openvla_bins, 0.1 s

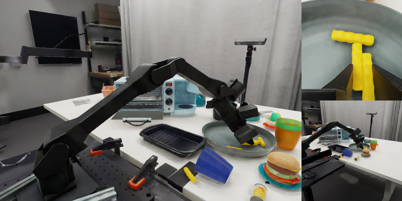R 357 144 622, 64 76 10, -15 25 -96, 19. Camera 332, -3 -97 -26

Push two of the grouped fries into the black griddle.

129 128 127 129 128 128 45
